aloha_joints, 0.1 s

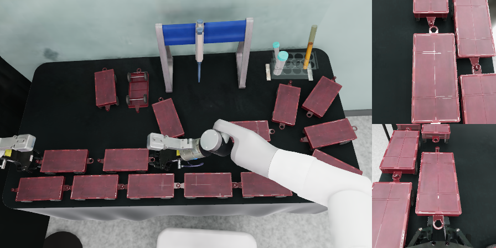R joints 58 15 -93 -69 45 9 29, 376 182 38, -4 82 -58, 100 5 0, 18. L joints -79 66 121 -35 -39 -39 -71, 352 569 51, 1 -35 -94, -100 -6 1, 17. Camera 142 2 886, 39 8 -92, 5 -100 -7
[-1.385, 1.148, 2.104, -0.616, -0.672, -0.683, -1.241, 0.24, 1.021, 0.254, -1.620, -1.206, 0.787, 0.163, 0.503, 0.26]

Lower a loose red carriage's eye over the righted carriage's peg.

[-1.396, 1.151, 2.101, -0.627, -0.668, -0.674, -1.248, 0.00, 1.018, 0.251, -1.620, -1.204, 0.786, 0.161, 0.501, 0.00]
